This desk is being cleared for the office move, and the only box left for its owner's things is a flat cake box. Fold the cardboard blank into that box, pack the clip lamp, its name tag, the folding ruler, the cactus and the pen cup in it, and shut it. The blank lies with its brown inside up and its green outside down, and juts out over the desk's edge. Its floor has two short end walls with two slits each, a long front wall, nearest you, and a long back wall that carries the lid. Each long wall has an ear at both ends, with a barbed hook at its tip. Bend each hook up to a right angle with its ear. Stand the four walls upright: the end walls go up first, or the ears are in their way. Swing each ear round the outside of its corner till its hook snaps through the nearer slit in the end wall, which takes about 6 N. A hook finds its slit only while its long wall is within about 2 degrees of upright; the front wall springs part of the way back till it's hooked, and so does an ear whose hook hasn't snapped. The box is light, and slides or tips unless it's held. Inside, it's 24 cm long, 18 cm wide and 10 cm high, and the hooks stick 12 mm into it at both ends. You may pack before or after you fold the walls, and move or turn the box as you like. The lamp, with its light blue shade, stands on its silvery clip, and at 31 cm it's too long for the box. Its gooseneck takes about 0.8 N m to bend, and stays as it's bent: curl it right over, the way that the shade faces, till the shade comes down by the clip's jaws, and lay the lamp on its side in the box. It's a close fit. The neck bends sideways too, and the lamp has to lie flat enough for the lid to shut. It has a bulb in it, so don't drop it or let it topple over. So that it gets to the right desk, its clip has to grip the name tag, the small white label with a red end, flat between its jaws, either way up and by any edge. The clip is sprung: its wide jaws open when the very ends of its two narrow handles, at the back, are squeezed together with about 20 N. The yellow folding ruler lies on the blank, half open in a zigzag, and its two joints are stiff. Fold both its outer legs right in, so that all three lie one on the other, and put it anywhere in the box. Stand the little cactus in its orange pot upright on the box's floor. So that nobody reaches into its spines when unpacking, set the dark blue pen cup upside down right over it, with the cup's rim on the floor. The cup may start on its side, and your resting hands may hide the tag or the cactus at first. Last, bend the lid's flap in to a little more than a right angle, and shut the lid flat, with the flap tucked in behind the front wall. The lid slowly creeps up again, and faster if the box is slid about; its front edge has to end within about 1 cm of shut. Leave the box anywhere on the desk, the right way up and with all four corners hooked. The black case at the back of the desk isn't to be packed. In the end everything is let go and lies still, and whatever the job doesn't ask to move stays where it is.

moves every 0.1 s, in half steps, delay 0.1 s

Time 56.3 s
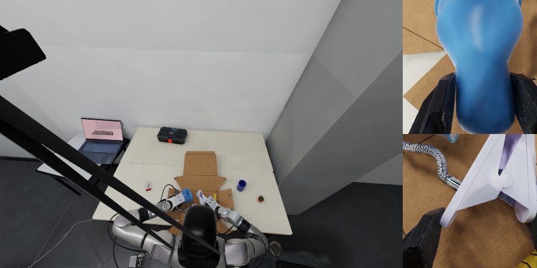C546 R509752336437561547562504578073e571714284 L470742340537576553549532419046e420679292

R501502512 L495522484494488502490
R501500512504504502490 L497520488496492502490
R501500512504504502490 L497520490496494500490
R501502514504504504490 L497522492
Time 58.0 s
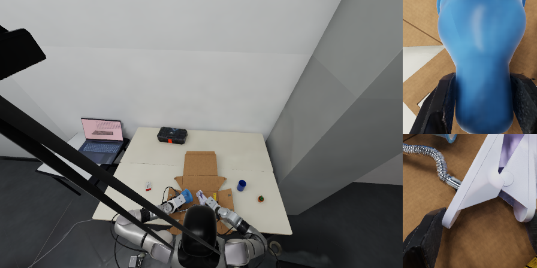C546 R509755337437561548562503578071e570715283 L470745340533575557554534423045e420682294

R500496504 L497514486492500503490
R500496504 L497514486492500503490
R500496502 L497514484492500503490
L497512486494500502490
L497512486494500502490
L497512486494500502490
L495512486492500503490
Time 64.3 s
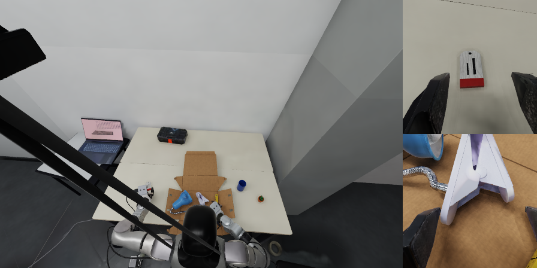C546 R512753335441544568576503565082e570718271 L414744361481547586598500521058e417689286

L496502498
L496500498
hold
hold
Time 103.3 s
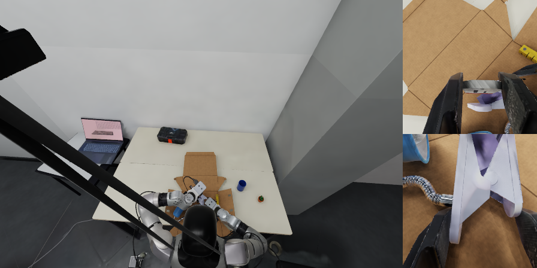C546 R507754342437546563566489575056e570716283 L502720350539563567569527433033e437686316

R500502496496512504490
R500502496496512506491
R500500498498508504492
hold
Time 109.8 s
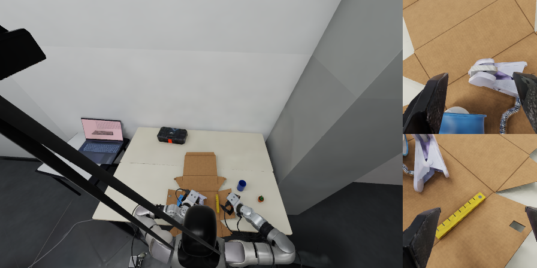C546 R540732339445555563571490570082e583681273 L491728344527555579586523455061e430697307

R584478522492526501500 L443516452485502491500
R585482518492524501478 L447508456487504491500
R585486516492524503478 L447508456487504491500
R587492514494524500487 L449512457487504489500
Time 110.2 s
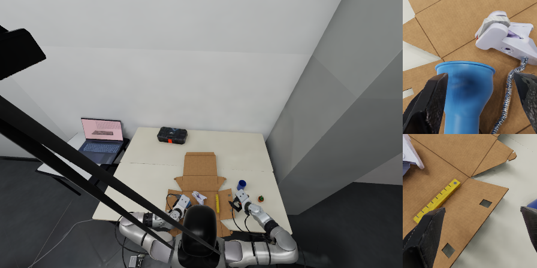C546 R553729340454559566579494561067e582672272 L480733335528564571587515453061e421690294

R563496508496518500500 L472504476493504490500
R536498506498510500500 L499488490504504494500e489516461
R546504501498510500500 L493492480499504492500e495482460
R572510497494516498500 L458496473498500496500
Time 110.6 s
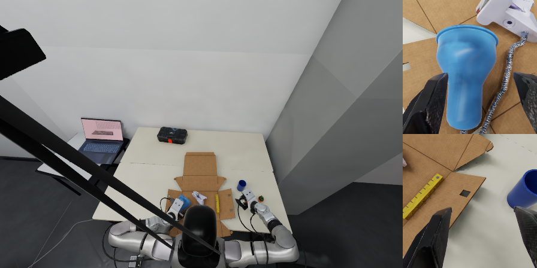C546 R561728341458561567583496555060e581668273 L474737327532570564587505452061e418680285

R590512496494520498500 L447482482504506498500
R596514491492520497500 L488476497507506487500
R598516491494520498500 L496482506507498487500
R597520487492520499500 L498498500501496492500e493506490
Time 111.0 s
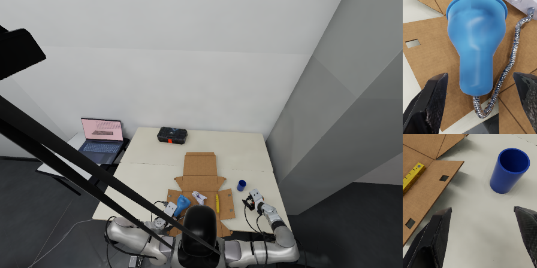C546 R573730340463563568587498549060e581669273 L467736323533571563586504450061e424663286

R599520485492520497500 L494504498e493506488
R601520485492520495500 L492508497
R595518485492518495500 L489512493494498504500
R571512487494514494500 L494506496
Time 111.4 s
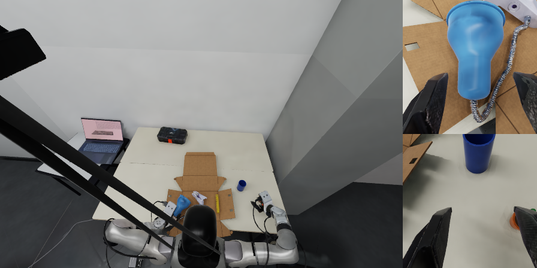C546 R586734338469566569592501540060e582674272 L467736324535569563587502450061e423664285

R563510488494512494500 L496502498
R555508490496512494500
R557510490496512494500
R551506488496510494500
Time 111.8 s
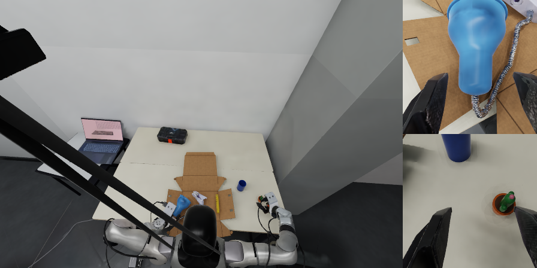C546 R594736337473568568593501536060e583678272 L466736323534570563587502451061e423664284

R543506489496508496500 Le493506490
R539504489496508496500 Le493506488
R535504490496508496500 L500504496
R534504492496508496500 L497508492
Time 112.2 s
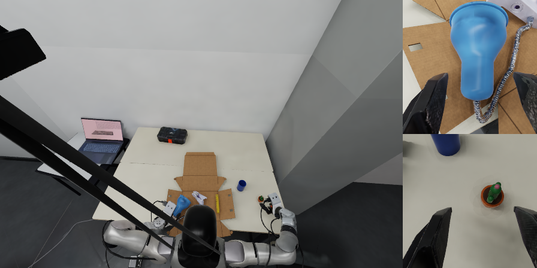C546 R599737336475569568594501533060e584681272 L466736324533570563587503451061e423665283

R534504492498508496500
R532504492498508496500 L502496504
R527502490498506496500 L502496504
R520498495498506498500
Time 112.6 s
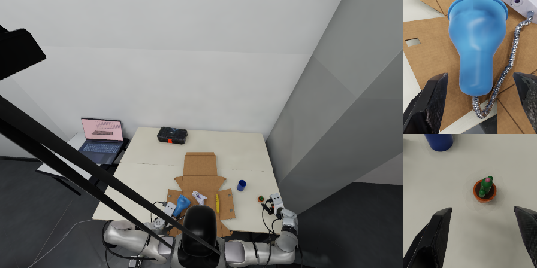C546 R602738335477570568595501532060e584682272 L466736323534570563587503451061e423665283

R518498495
R516498495
R516500495
R514500495
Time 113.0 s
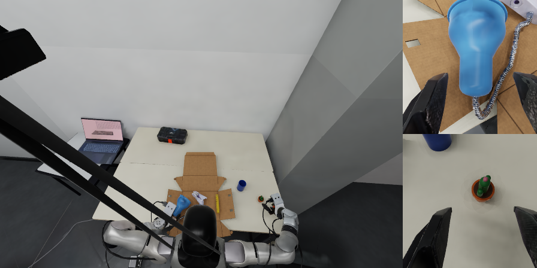C546 R603738335477570568595501531060e584683273 L467736323534570563587503451061e423665283

R512500495
R508498495
R506498498
hold
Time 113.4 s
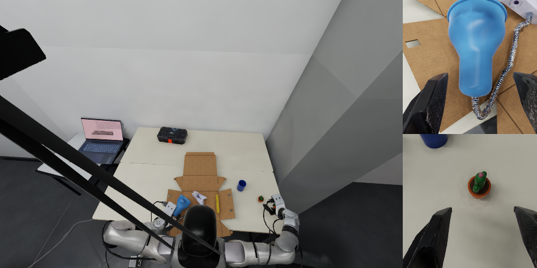C546 R604738334479571567596501529060e584683273 L467736324534570563587503450061e423665283

hold
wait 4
R495524518 L503520512498502502500
R490548533 L507540522496504504500
R494548524 L503534522498504504500
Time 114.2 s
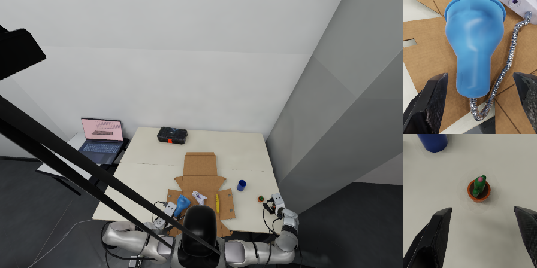C546 R602740339477568570595502530060e583685274 L469739324536570562587499450061e420670282

R499550514494500494500 L496532522499504510500
R499544516496500496500 L493530520499504510500
R493544520 L499528518498502506500
R497538516 L495526514499502508500
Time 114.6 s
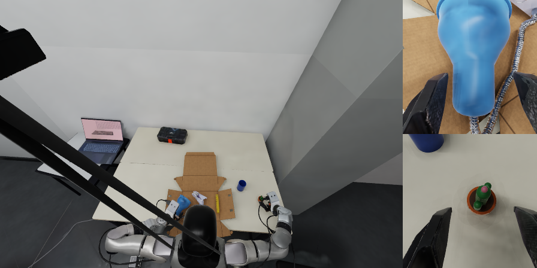C546 R602747343479569569596501529060e582693279 L470744328536571560586500448061e417683280

R495532514 L499524510
R491528515 L499520512
R493520509 L497516510
R490518507 L495508508
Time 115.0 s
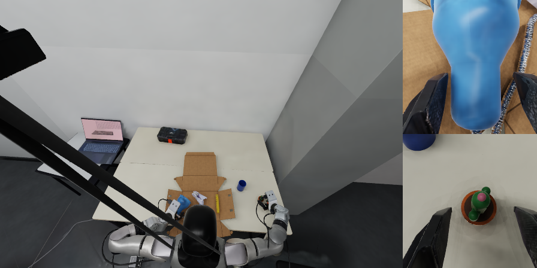C546 R602751345480570568596500528060e581697283 L470748329535573559585501448061e416689280

R489516509 L496502504
R487518513 L496498504
R489518511 L496496504
R489516509 L496496504
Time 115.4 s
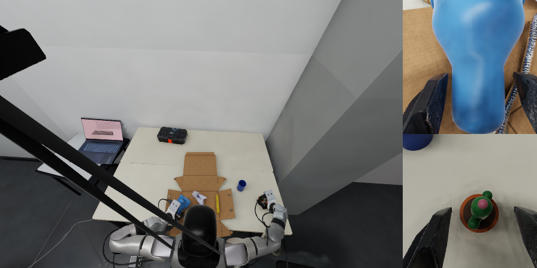C546 R601753347480570569596500528060e580698284 L470748329535573559585501448061e416690281

R490512505 L498496504
R490508503 L498496504
R490506503 L498496504
R488504503
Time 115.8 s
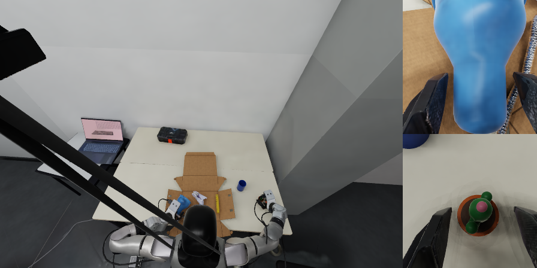C546 R601754347480570568596500528060e579699286 L470748330534573559585502448061e416690281

R488504503
R488504503
R492504503
R494502502
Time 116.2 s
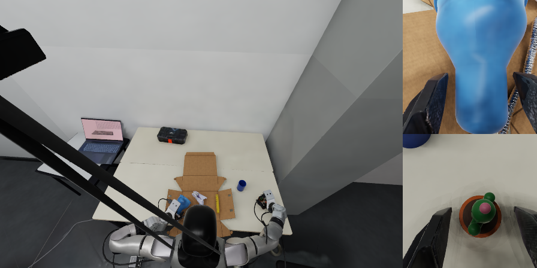C546 R600754348479571568596500529060e579699286 L470748330534573560585502448061e416690281

R496502500
hold
hold
R502500498500500500494 L500500500500500500494
R502502498500500500494 L500500500500500500494
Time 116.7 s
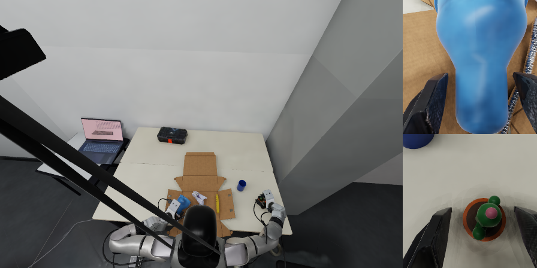C546 R600754348479571568595500530058e579700286 L470748330534573560585502448060e416690281

R502500500500500500488 L500500500500500500488
R500500500500500500488 L500500500500500500488
R498500500500500500488 L500502500500500500488
R498500502500500500488 L500502500500500500488
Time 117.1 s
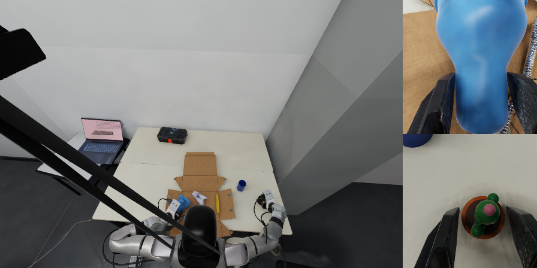C546 R600754348479571567595500530043e579700286 L470748330534573560585503448046e416690281

R502498502500502500488 L500500500500500500488
R504498500500502498488 L500500500500500500494
R502498502500500498488 L500500500500500500494
R502498502500500500494 L500500500500500500494
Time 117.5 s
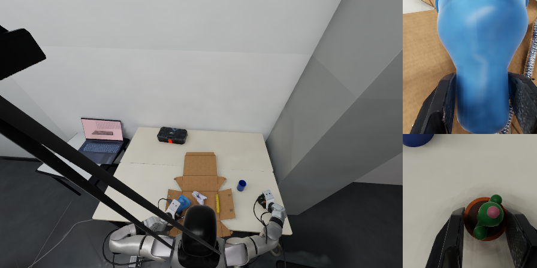C546 R600754347479571567595500530034e579700286 L469748330534573560585503448045e416690281

R502500502500502500494 L500500500500500500504
R498502498500500500494
R496502498500498500504
hold
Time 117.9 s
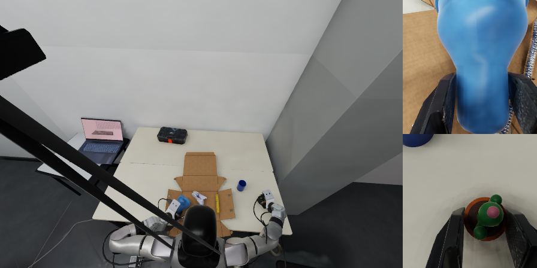C546 R600755347479571567595500530034e579700286 L469748330534573560585503448045e416690281

hold
hold
R498498502
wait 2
L500482500500504500490
L502464500500508500490
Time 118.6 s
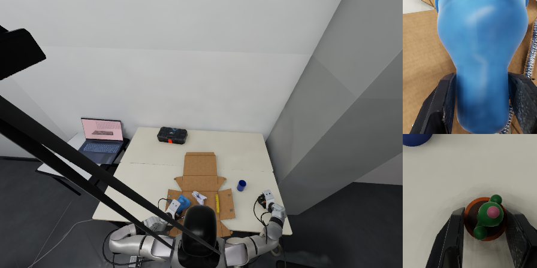C546 R600755347479571567595500530034e579699286 L469748330534573560585503448045e416689281

L513458507500518498490
L527460516501526492490
L538472529503536492490
L532486534504540498490
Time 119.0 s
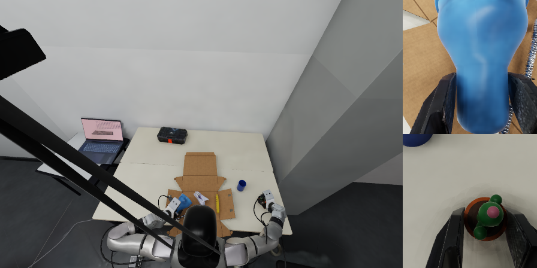C546 R600754347479571567595500530034e579699286 L471742331542573553577502436045e417685283

L537494538504546498490
L532502534502546502490
L530504534500546502490
L530502534500546502490
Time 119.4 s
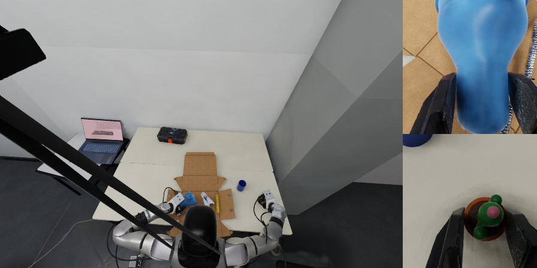C546 R600754347479571567595500530034e579699286 L478742336555572542558502419045e418691288

L529500536502546500490
L531500536502546500490
L531496538504546500490
L535492538504548498490
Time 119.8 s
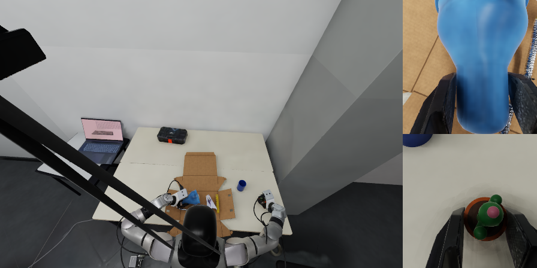C546 R600754347479571567595500530034e579699286 L483743341564573524534501406045e422696296

L535492538504548498490
L535492538504546498490
L533492536504546498490
L528494534504546498490
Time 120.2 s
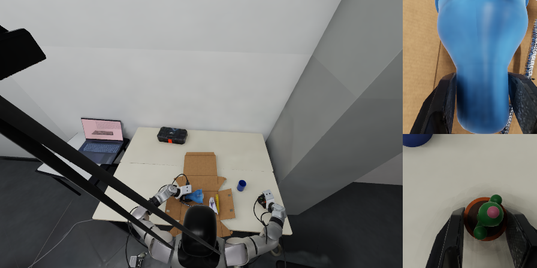C546 R600754347479571567595500530034e579699286 L489744346569572505506502400045e429699306

L518492527504532498490
L509498521506516498490
L507500516506506498490
L515496515506506494490
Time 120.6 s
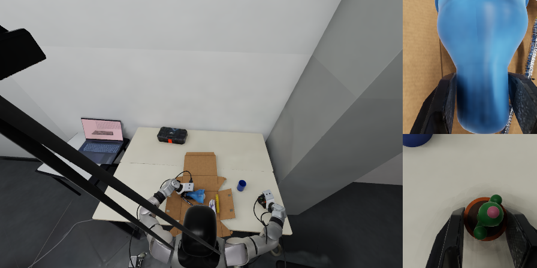C546 R600754347479571567595500530034e579699286 L491747349568573494489502401045e436701311

L513496511504504494490
L511496511504502494490
L511500509
L509504507
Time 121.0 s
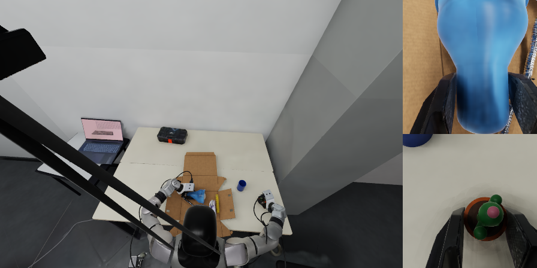C546 R600754347479571567595500530034e579699286 L492748350569572493487503401045e438702312

L506506506
L506504504
L506504504
L506504504
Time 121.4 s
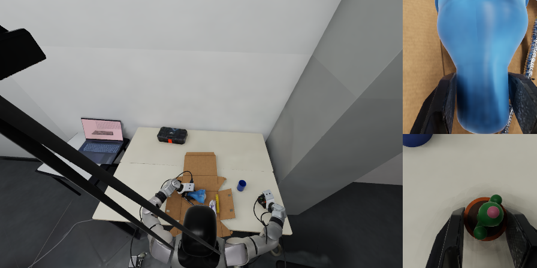C546 R600754347479571567595500530034e579699286 L492748350570571492486503401045e438703312

L506504504
L506504504
L506502504
L506504504
L506504504
L506504504
L506504504
L506504504
L506504504
L506504504
R498470500 L506504504500498500518
R496440500 L506504504500498500517
R494426500 L504498502500498500513
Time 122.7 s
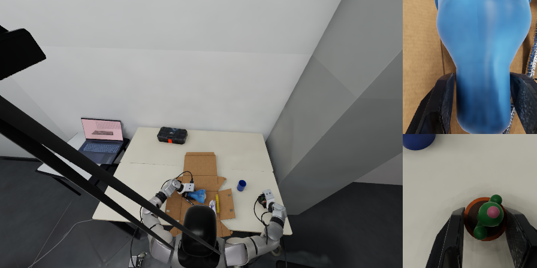C546 R601749347480571567595498530034e580696284 L492750349569572492486503401059e438703312

R464436504500492504500 L503490508
R446442504500486504500 L502490506
R444454504500484502500 L502492506
R434464505500482502500 L492478505
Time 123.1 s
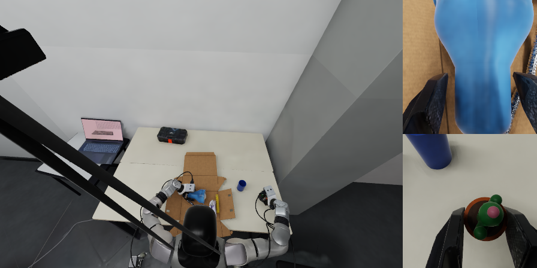C546 R595738348475571566593499536034e583687280 L492750350569572493487503401061e438703312

R426472505500480502500 L482468505
R418472504500478502500 L476458504
R440480504500484502500 L486470503
R442480502500484500500 L482468501
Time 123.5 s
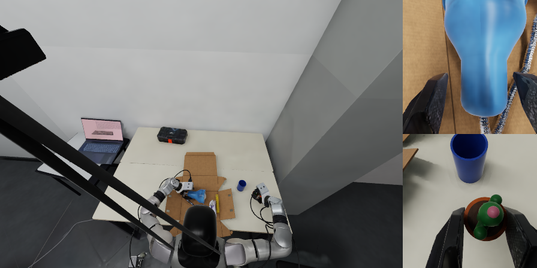C546 R584734348467571562589501546034e583683278 L489745351569572494488504401061e436701312

R436476504502480500500 L478464500
R420470505502476500500 L470456500
R444480506502484500500 L482468501
R446480504502484500500 L480470497500496496508
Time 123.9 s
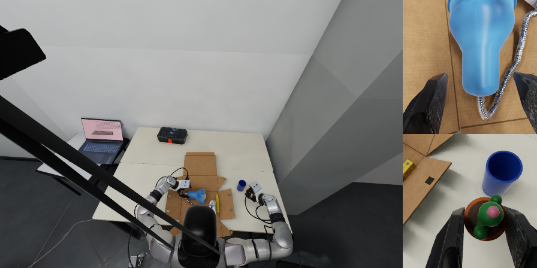C546 R571730348458571557582501558034e583681278 L484739351569572494488504401061e433697310

R438478504502482498500 L474468494500490494508
R420472505502476498500 L465462492500484494505
R446482502502484498500 L480474493500490494500
R446488500500482500500 L477474492500486494500
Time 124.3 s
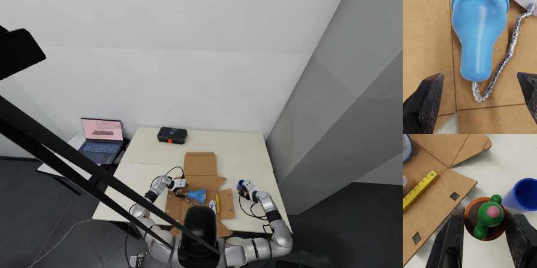C546 R562727349453570553576501565034e583680280 L480735350571571498493504400069e429694307

R438486498502480500500 L469472488499480492500
R420482499502474498500 L455466485499474492500
R415488492500478498500 L461462485501474490500
R415492490500484498500 L459460485501474490500
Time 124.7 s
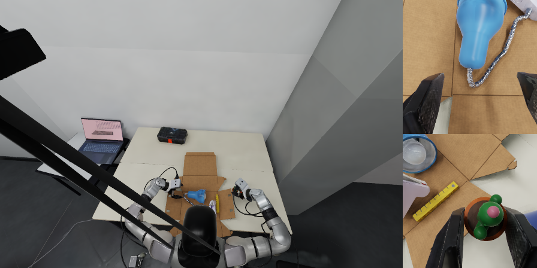C546 R548723349446570546565501576034e582682283 L472729348573568508508504400069e423690299

R419496487500488498500 L459460485501474490500
R415498486500488500500 L459460485501474488500
R415500484500488500500 L459458485503474488500
R415502482500490500500 L459456487503474488500
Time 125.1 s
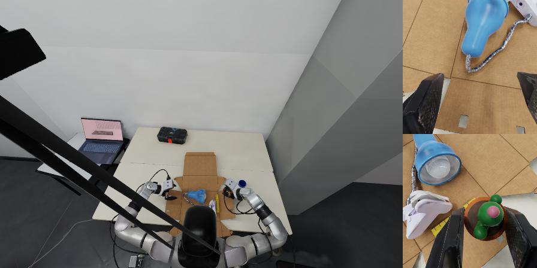C546 R534723347443570542560500580034e581684288 L464724345573565520524502403069e419683291

R443502488500494500500 L476468494503484492500
R443502486500492498500 L476468494503484492500
R435502484500492498500 L467470490503480492500
R414502480500488500500 L451464487501472492500
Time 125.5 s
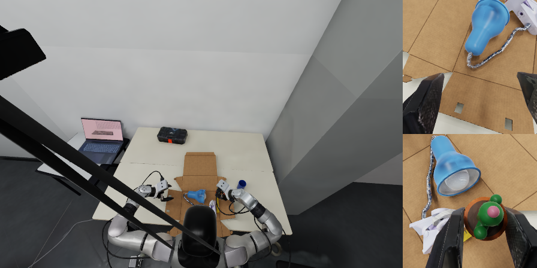C546 R525723345442571540557500582034e579687292 L460719343574562527533502406069e418677285

R445504486500492500500 L472472494503482492500
R447504486500492500500 L488486499502490494500
R437504486502492498500
R414502480502488500500 L492504501
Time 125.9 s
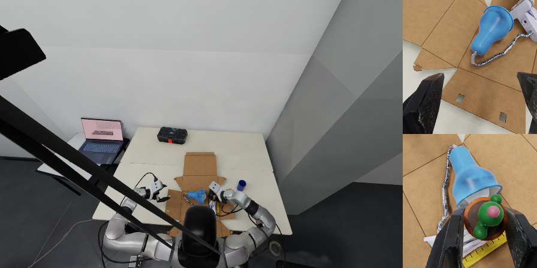C546 R514724342440571536552501585034e575690299 L456715342574558534541502409069e420669281

R443502486500492500500 L490506499
R447508484500494500500 L490506499
R439512482502494500500 L492504501
R422514475502490500500 L494502502
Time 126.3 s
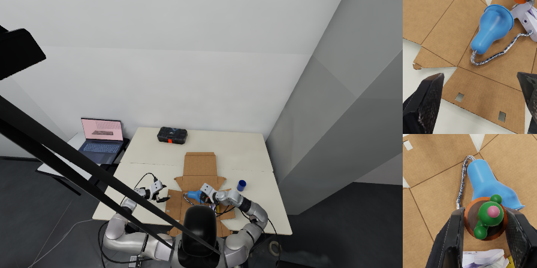C546 R501725338437571533547501588034e568693306 L456715341573559535542501409069e420669281

R430526475502494498500 L496502500
R434538470
R438544468
R442550468
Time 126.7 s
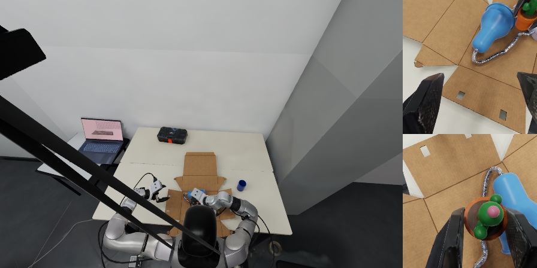C546 R491730334437572531545500590034e560698310 L455715342573559535543501410069e420669281

R446554470
R456544479
R471546488
R482546495
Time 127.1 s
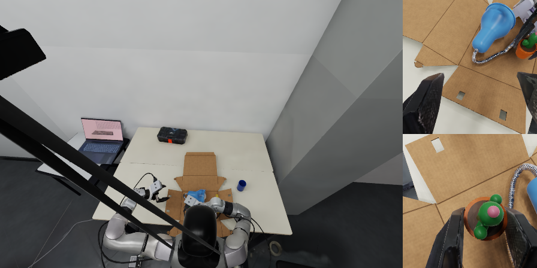C546 R483741329438572531545501589034e554706310 L455715341573559535543501410069e420669281

R484544495
R482528495504496504500
R484520495504496504500
R486516495502496504500
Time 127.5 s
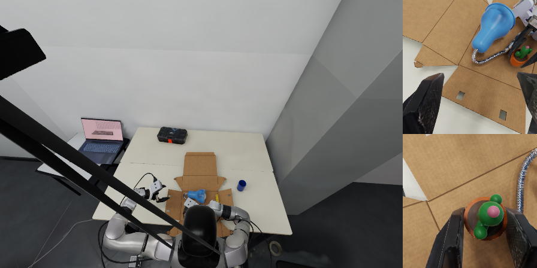C546 R483748329439573532546499589034e554710308 L455715341573559535543501410069e420669281

R485516493502496504500
R485512493502496506500
R485508493502496506500
R483506493502494506500
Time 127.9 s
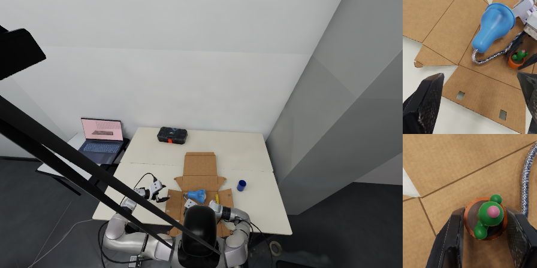C546 R483752329439572532546499589034e554711306 L455715341573559535543501410069e420669281

R486506495502496504500
R485508493
R485504493
R487502491
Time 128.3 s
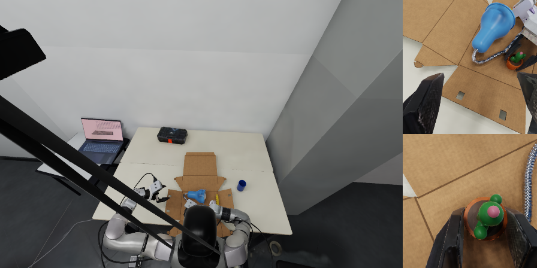C546 R483754330438571533547499588034e554712306 L455715341573559535543501410069e420669281

R489502489
R491502489
R491502489
R491502489
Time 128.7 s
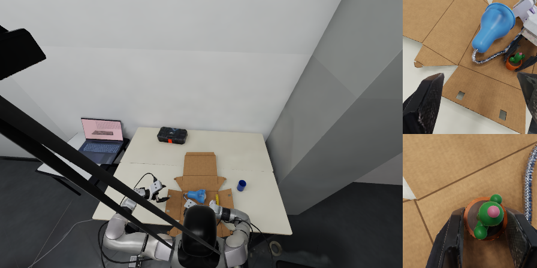C546 R482754330438571534547499589034e554712306 L455715341573559535543501410069e420669281

R493502488
R495502490
R497502492
R500502494
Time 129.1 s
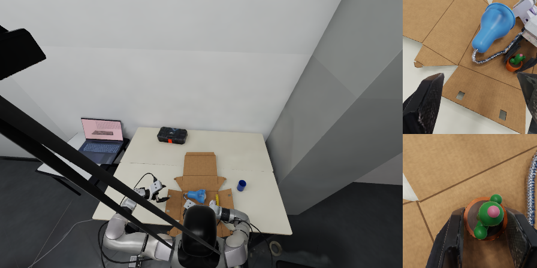C546 R481754329437571533546498589034e553712306 L455715341573559535543501410069e420669281

R500502496
hold
hold
hold
R500500498500498500520
